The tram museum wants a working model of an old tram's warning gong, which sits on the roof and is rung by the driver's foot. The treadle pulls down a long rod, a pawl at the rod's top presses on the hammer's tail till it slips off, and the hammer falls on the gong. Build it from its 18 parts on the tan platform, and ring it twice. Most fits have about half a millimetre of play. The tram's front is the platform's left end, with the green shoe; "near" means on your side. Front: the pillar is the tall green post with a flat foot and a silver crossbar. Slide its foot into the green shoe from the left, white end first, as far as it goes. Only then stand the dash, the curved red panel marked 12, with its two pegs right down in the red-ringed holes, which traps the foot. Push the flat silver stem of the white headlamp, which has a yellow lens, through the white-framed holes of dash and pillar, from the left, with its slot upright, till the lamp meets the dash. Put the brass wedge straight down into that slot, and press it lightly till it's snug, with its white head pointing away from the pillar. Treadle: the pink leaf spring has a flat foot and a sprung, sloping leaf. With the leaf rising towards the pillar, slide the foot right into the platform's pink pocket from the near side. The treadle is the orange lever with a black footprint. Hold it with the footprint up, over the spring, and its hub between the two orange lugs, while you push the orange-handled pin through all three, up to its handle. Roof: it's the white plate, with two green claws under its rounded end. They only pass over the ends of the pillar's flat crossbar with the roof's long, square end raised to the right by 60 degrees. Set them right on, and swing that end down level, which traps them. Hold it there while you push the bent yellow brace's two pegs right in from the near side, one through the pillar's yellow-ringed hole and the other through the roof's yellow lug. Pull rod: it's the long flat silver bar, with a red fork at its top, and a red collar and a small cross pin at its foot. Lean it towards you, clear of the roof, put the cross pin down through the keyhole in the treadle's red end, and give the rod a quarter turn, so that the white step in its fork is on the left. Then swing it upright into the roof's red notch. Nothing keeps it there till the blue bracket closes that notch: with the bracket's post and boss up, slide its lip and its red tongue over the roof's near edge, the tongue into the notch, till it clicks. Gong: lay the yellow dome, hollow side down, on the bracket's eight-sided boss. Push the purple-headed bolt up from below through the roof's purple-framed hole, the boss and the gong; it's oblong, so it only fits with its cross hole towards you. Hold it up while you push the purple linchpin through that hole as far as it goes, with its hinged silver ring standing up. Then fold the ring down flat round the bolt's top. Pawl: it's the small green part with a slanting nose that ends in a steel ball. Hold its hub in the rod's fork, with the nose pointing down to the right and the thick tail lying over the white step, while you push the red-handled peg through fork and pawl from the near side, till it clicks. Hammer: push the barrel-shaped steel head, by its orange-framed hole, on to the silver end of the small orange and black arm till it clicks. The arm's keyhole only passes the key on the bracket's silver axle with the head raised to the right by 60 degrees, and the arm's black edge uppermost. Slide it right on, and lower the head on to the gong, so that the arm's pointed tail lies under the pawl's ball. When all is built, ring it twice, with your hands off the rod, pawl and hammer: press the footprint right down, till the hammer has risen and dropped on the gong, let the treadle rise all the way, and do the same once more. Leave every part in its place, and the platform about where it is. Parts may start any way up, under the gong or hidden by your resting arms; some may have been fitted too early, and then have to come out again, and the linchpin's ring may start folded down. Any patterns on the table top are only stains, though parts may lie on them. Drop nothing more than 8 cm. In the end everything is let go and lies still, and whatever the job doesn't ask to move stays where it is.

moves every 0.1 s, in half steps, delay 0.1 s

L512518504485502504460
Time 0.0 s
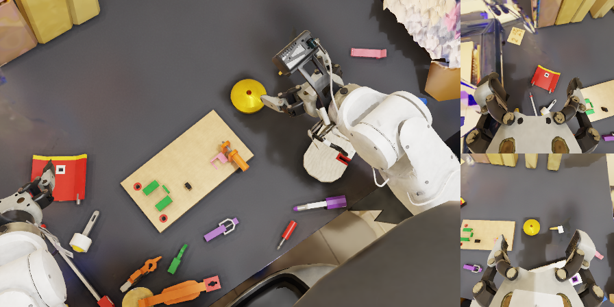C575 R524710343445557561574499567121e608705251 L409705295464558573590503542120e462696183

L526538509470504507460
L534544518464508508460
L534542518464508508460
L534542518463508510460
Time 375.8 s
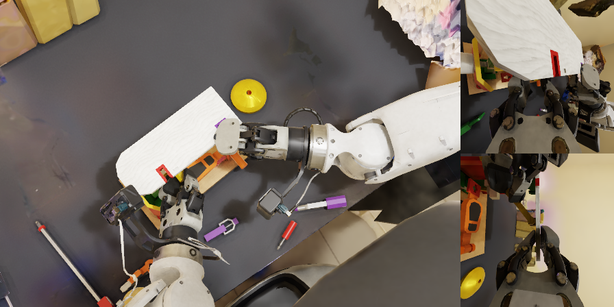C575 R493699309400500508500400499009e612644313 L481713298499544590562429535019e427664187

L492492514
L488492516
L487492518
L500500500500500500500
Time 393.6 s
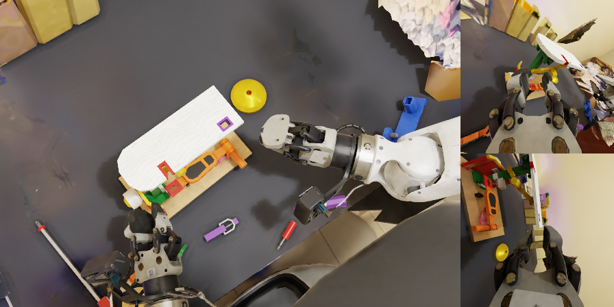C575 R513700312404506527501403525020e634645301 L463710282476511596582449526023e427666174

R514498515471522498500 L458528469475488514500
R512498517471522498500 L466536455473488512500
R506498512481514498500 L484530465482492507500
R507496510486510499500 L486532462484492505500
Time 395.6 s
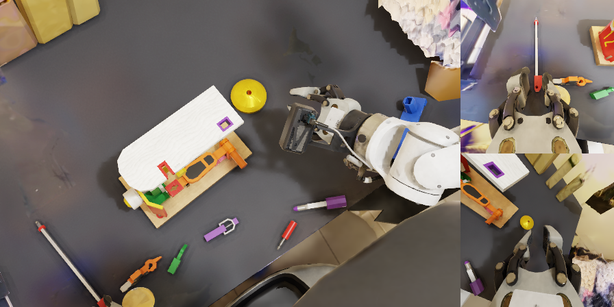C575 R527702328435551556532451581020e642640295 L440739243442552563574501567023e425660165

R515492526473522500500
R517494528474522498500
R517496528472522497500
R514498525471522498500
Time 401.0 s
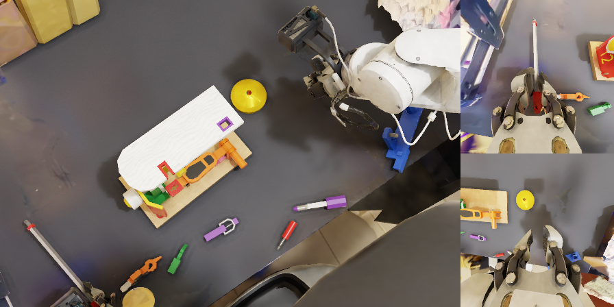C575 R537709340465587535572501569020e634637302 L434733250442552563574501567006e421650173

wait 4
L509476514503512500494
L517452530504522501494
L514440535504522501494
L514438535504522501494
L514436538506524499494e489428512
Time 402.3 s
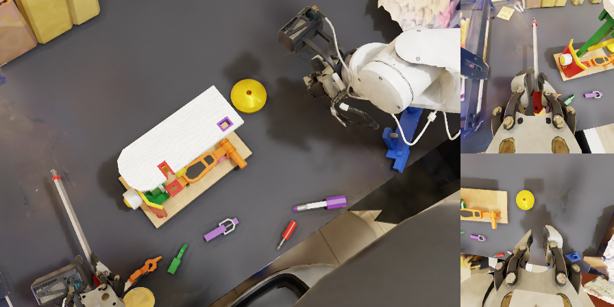C575 R537709340465587535572501569020e634637302 L443711264468548582592497538006e418628173

L514438535504522501494
L518436539506526499494
L514442535507522500494
L518448533506524502494e510452497
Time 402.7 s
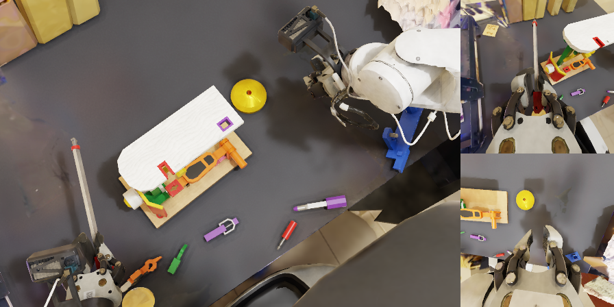C575 R537709340465587535572501569020e634637302 L447700271483545587598495521006e419618171

L530450533507532500494e510452500
L533458532509536502494
L531470528506534502494
R490478483499486504500 L534478525506532502494
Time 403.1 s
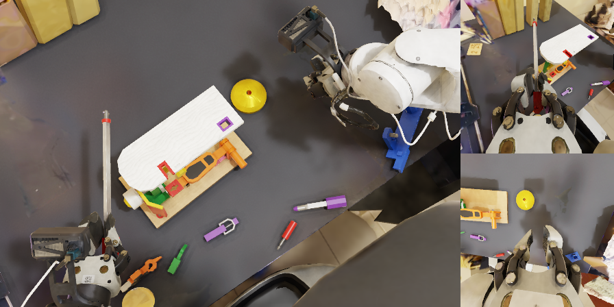C575 R537709340465587535572501569020e635637302 L455692277506541591600494496006e421610172

R479456464498472506500 L535480524507532500494
R484458478501480506500 L521488516504520501494
R484456478501478506500 L520490517504520501494
R481450466500470507500 L534488518507528500494
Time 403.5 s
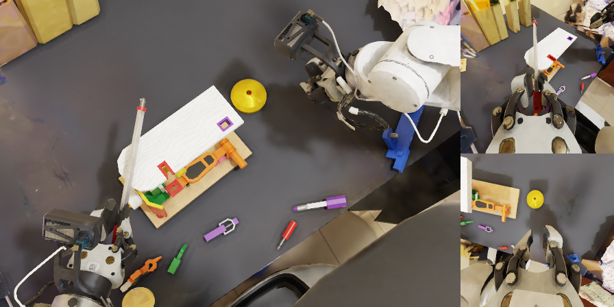C575 R533702333457586526559505581020e637636300 L462689281524538589597494477006e422608175

R484458478500480507500 L522492514504520501494
R484462475500478507500 L527502510504522501494
R478456463498468509500 L542508511507532500494
R474454458498464509500 L550522507506536499494
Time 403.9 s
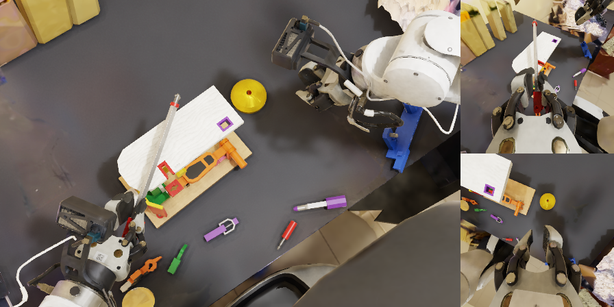C575 R529694325448584515540509591020e638635299 L470688283541534584590495458006e422608182

R474460461498466509500 L552532504506534499494
R474472461498466509500 L554542501506534499494
R474478461498466509500 L555548496506534499494
R485488476499480504500 L532532497503520500494
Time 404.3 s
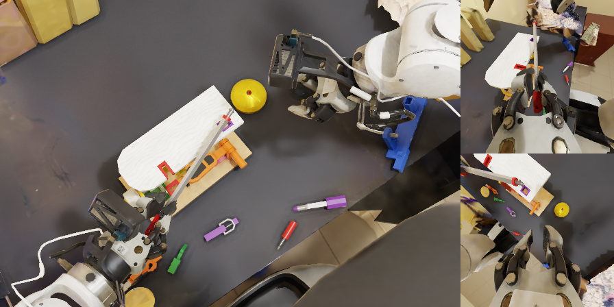C575 R524688316441581498514513598020e638635299 L481695282562530573577498436006e422612193

R484494478499480504500 L534532498503520500494
R478496466500470507500 L548538496506528499494
R484500475498478506500 L537532498503520500494
R486508475498478506500 L536532499504520498494
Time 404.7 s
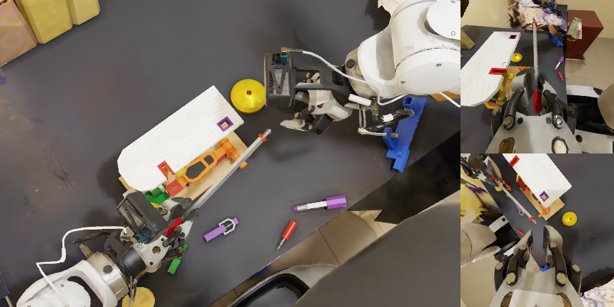C575 R521687311439578488498513599020e636634301 L489702281572529563566499425006e424618203

R480512463498470506500 L547538498507530498494
R485512474498480503500 L535532496503522500494
R485518474498478503500 L510512503
R480526463498468506500
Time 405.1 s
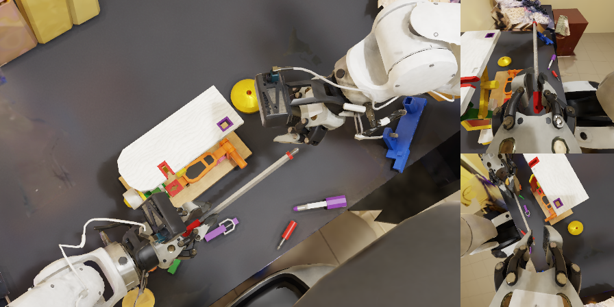C575 R517689304439576476479514597020e632635304 L495707280580527553555501417006e426622210

R477534458497468508500
R481534466496474505500
R486530472498478503500
R492518484499488502500
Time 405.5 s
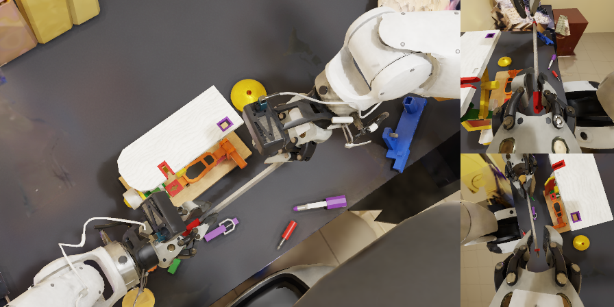C575 R513694297442572463459514590020e627635307 L495707281580527553555501417006e426622210

R494516488499490502500
R492514487498488503500
R492516487499490502500
R494514491499492502500
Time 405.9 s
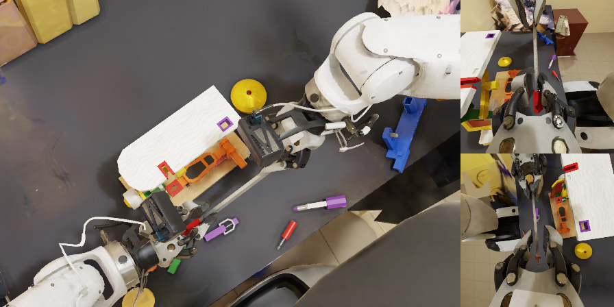C575 R512697294444571458453514587020e624636309 L495707281580526553555501417006e426622210

R496510489499492502500
R496510492499492502500e488494506
R496510489499492502500
R495510494502492501500
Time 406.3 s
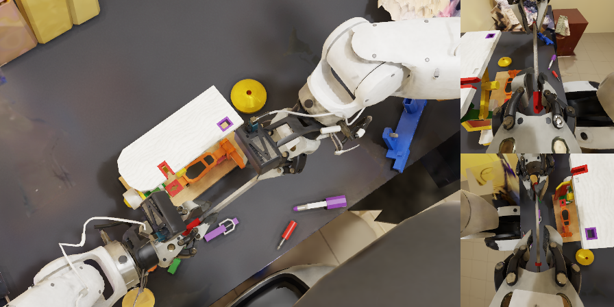C575 R511699292445570454448514584020e622636310 L495707281580526553555501417006e426622210

R498506496
hold
hold
hold
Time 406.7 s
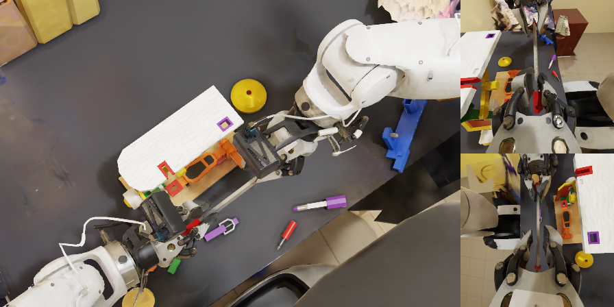C575 R511700291446570453445513583020e620636311 L495707281580526553555501417006e426622210

R490514493498502499500
R481526486
R483526482
R488520486
R488518489
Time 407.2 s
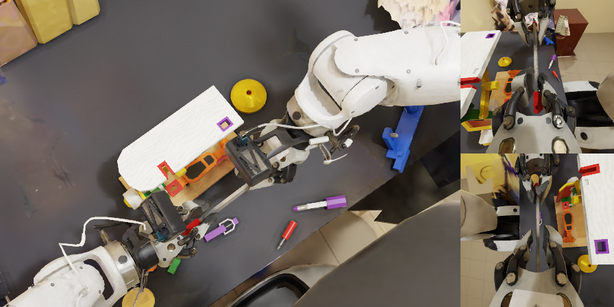C575 R507704289446570453446514583020e617638312 L495707281580526553555501417006e426622210

R488516489497500500500
R490514493
R492510497
R494508495
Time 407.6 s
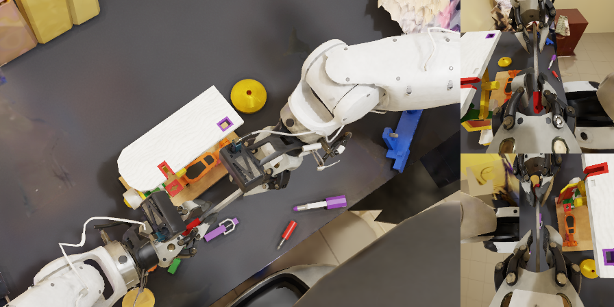C575 R505706287446569453446515583020e615639313 L495707281580526553555501417006e426622210

R492508494
R492510494
R494510495
R497506498500500500480
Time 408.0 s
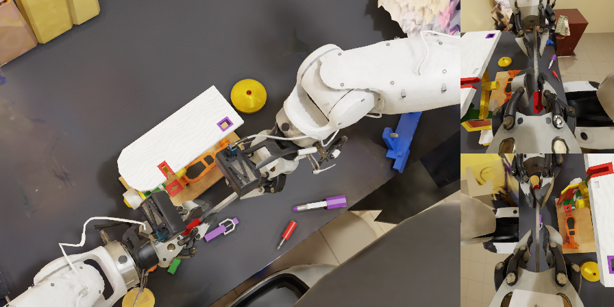C575 R504708286446569453446515583020e614639313 L495707281580526553555501417006e426622210

R500502500500500500480
R500500500500502500490
R500500500500502500494
R500500500500500500494
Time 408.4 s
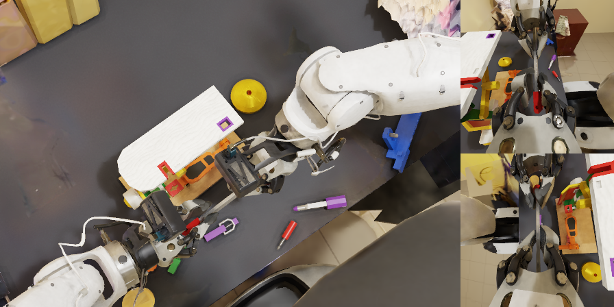C575 R504708286446569453447515583007e613640313 L495707281580526553555501417006e426622210

R500500500500500500494
hold
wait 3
L501500498500500500514
L501500498500500500512
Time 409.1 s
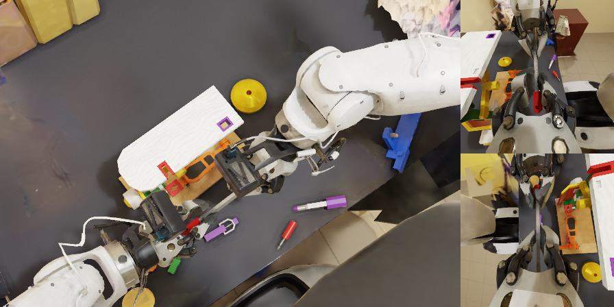C575 R504708286446569453447515583006e613640313 L495707281580526553555501417008e426622210

L500502500500500500509
hold
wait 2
L481494488
L468490479
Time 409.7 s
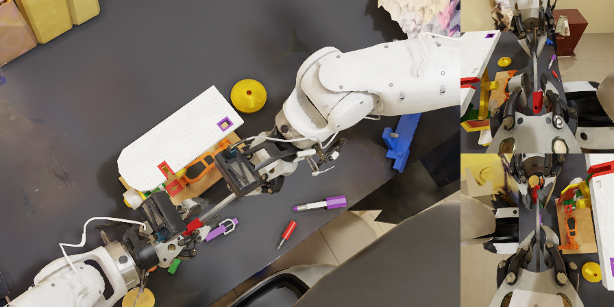C575 R504708286446569453447515583006e613640313 L494706280581526553554501416017e426622209

L462490477
L478494486
L483494490
L484494488
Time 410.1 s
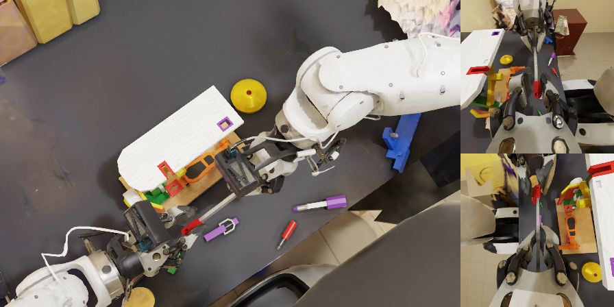C575 R504708286446569453447515583006e613640313 L489705277581526553555501416017e424620205

L481496488
L483496490
L484496491
L486496492
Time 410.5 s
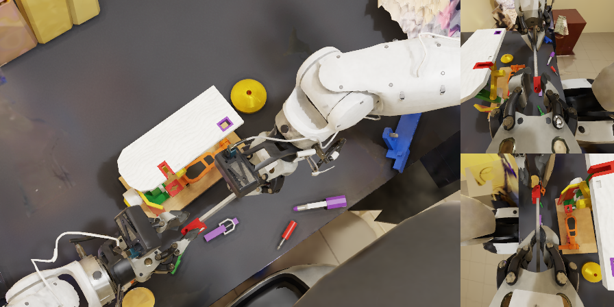C575 R504708286446569453447515583006e613640313 L486704275581526553555501416017e424619203

L487496490
L489496492
L492498494
L497500498
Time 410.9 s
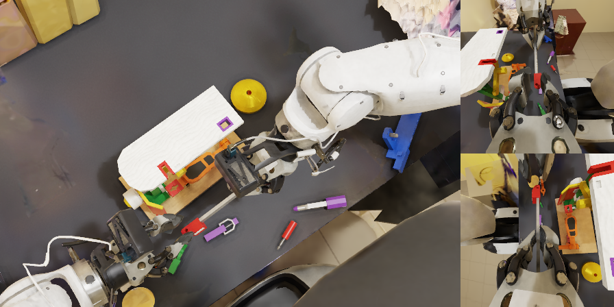C575 R504708286446569453447515583006e613640313 L484703274580526553555501416017e423618202

hold
hold
R500502503495496514495
R499502504488492529495
R503508510486492532495
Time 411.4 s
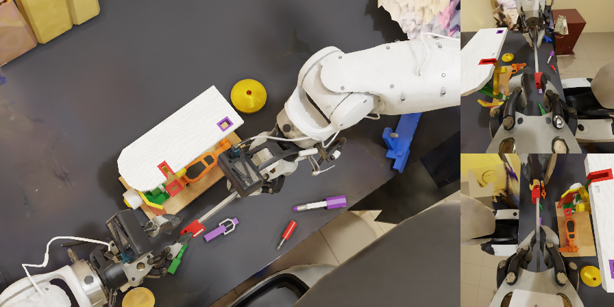C575 R503708286440561448442512581006e615642312 L484703273580526553555501416017e423618201

R503508510483492532495
R502508507483492532495
R502506507483494532495
R501504506485492534495
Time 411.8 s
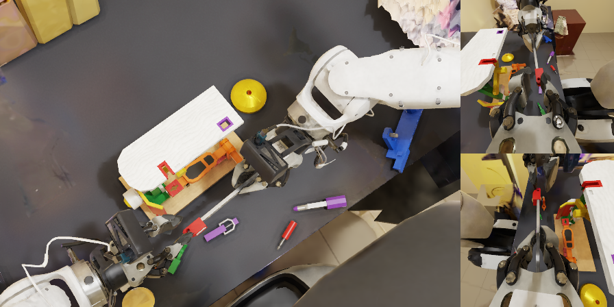C575 R504709287432540439435505576007e616649311 L484703273581526553555501416017e423618201

R500504507485492534494e476526502
R498502503488496519494e479510504
R497500500496498505495
R497494500
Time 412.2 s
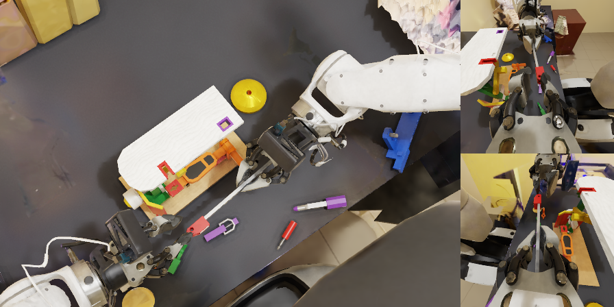C575 R504710288429526434432500573006e614652311 L484703273580526553555501417017e423618201

R497494500
R497494500
R497494500
R497494500
R497496500
R497496500
R498496499
R498496499
R498496499 L504494495494494508514
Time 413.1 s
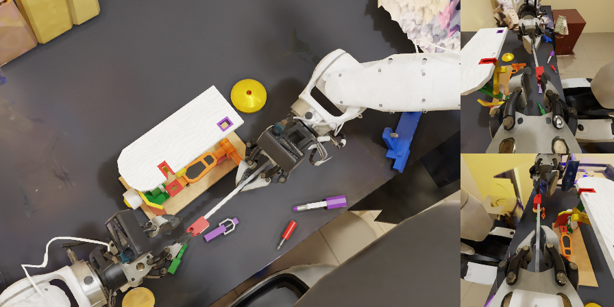C575 R504710288430526434431500573006e614652311 L484703273580526553555501417017e423616200

R498496499 L508488493488486516514
L512484487484486518509
R502504501 L511478488485486516500
R504510501 L512476491487486518500
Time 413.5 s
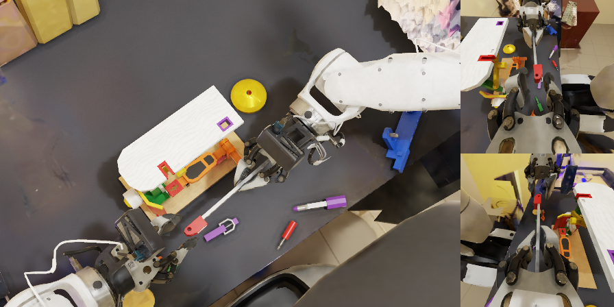C575 R503708287429524434431499573006e614652311 L485702272570542558564500423030e424609196

R504510501 L512478491487486518500
R502508501 L510482493493494510500
R502506501 L505490496
hold
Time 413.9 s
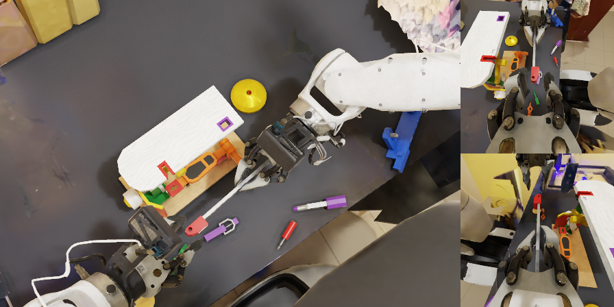C575 R504709288429525434431499573006e614652311 L486699271563551559568500427030e426602194

hold
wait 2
L513508512503502500500
L520516523
L522516521
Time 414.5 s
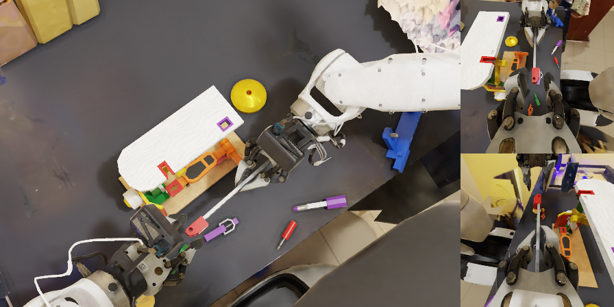C575 R504709288429525434431499573006e614652311 L488701273563550559568501427030e426603196

L520512517502502501500
L516510515
L515510514
L510508513
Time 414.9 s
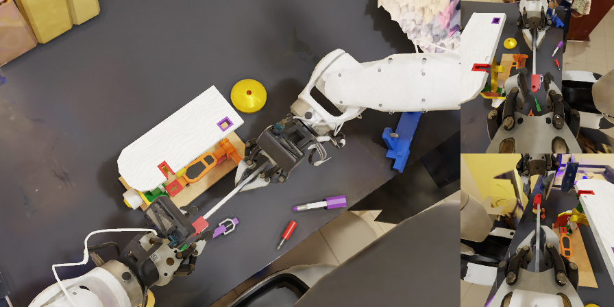C575 R504709288429525434431499573006e614652311 L491703276563550559567502426030e427605201

L508506509
L508506509
L510506507
L511506508
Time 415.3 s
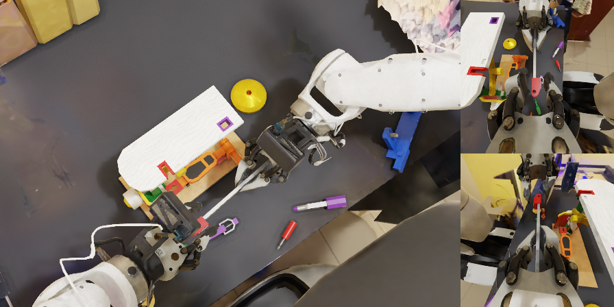C575 R504709288429525434431499573006e614652311 L492705277563550559567502426030e427607203

L510504507
L506502505500502500469
L502500504500502500469
L502500501501500498481
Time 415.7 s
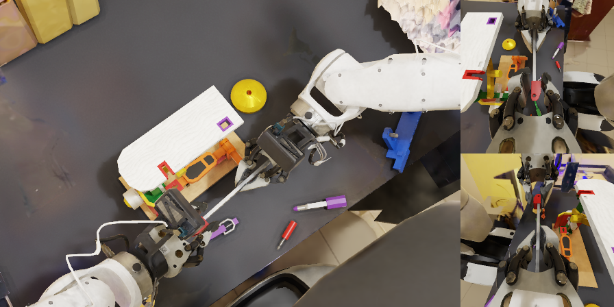C575 R504710288429525434432499573006e614652311 L493705278564550558567502426020e427608205

L502500501501500498481
L502498501500500500481
hold
hold
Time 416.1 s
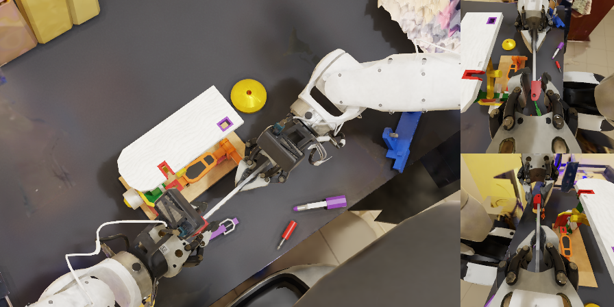C575 R504710288429525434432499573006e614652311 L493705278564550558567502426020e427608205

hold
hold
R500498500498500499514
R500498500500500500513
R500500500500500500510
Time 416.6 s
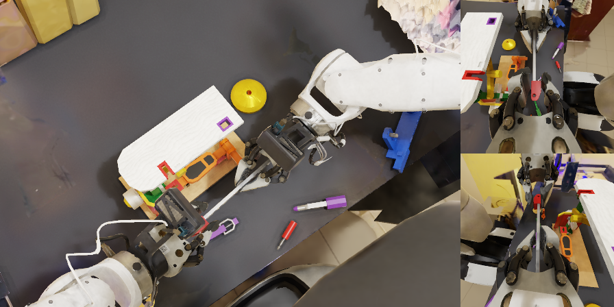C575 R504709287429525434431500573017e614652311 L493705278564550558567502426020e427608205

hold
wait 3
R516496515
R528490526
R530490533
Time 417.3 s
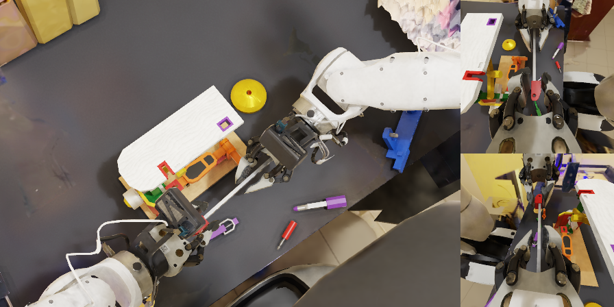C575 R507709290430525433431500573018e615652311 L493705278564550558567502426020e427608205

R516492519
R514494515e502478504
R514492515e501476506
R514496518
